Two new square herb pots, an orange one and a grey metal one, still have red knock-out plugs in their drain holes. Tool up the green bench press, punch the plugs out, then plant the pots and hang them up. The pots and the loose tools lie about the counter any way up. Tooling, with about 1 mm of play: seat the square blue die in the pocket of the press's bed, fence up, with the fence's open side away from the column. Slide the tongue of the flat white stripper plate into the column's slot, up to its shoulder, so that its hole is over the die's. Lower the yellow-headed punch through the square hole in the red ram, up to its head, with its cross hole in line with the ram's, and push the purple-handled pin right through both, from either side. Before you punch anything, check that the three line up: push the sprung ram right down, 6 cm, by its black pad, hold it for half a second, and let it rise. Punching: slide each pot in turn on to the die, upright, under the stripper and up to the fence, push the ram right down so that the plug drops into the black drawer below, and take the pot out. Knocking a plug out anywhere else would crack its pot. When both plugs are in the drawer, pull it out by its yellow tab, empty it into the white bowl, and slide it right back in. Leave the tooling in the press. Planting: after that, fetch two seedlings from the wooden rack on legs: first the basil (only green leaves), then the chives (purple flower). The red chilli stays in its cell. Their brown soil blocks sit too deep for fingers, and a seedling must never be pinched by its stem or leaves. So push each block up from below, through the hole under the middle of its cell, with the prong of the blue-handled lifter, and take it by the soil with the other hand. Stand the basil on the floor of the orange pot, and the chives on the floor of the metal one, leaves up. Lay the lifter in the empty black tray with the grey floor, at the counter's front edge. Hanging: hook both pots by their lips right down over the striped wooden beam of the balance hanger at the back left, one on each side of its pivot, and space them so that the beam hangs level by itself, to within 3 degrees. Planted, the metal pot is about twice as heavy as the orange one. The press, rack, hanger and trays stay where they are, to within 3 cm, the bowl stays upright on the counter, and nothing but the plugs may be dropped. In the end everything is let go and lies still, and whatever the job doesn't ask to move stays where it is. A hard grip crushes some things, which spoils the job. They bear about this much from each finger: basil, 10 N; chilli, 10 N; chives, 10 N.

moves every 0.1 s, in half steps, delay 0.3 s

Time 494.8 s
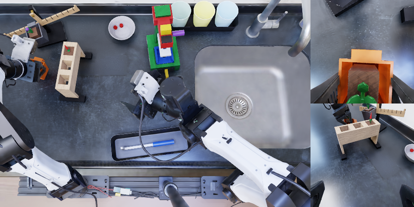C576 R481679308423548542548500588094 L396705336512591541597498476054

L502508496
L502506499
L502506499
L503506500
L504506499
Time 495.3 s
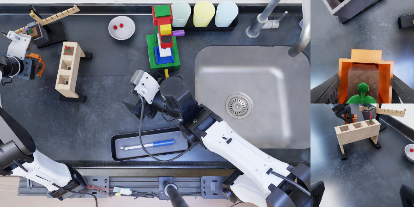C576 R481679308423548542548500588094 L395702336511590542597500475054

L504506499
L504506499
L503506500
L503506500
L502506499
L502506499
L513486494492488494490
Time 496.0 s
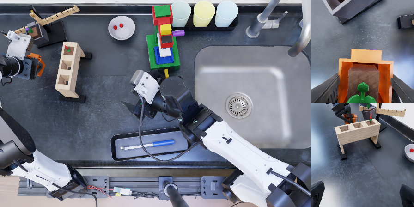C576 R481679308423548542548500588094 L395702336511590543597500475054

L524464487487478488490
L531434497487470488490
L529400509492466491490
L533398529492464494490
L533412535489462494490
L534418542488460495490
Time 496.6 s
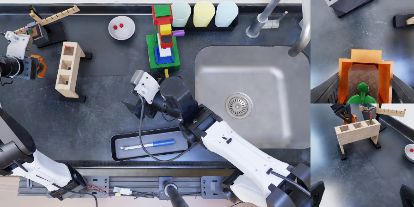C576 R481679308423548542548500588094 L398700335514591539598492483054

L534426545488458495490
L530446556490456495490
L527464561490456495490
L521494570496456495490
L516512579503458497490
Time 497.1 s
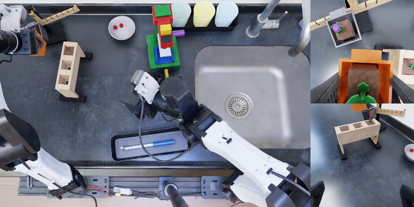C576 R481679308423548542548500588094 L405679346511590543599488500054

L508522564504464502490
L505528570507466502490
L503524571510470505490
L505524570510472505490
L501516560508478506490
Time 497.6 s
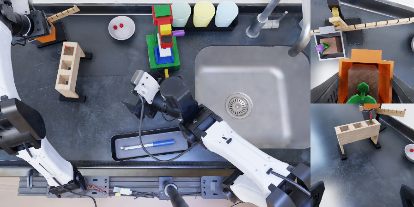C576 R481679308423548542548500588094 L412678356508590542597482519054

L501510552509482508490
L498504549511484509490
L499504548511486509490
L502510546509488508490
L499510541507490508490
